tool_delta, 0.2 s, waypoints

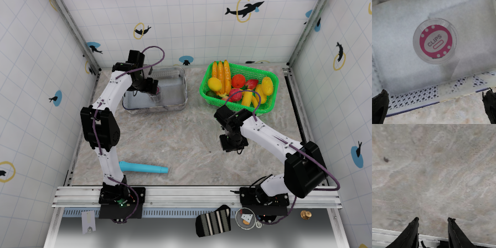R 147 868 355, 0 100 -1, 98 0 17, 28. L -233 805 645, 8 92 38, 98 0 -20, 92. Camera 971, -5 87 49, 100 5 0

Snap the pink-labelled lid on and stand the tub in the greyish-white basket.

R500500500500500500501 L502499486499502500501
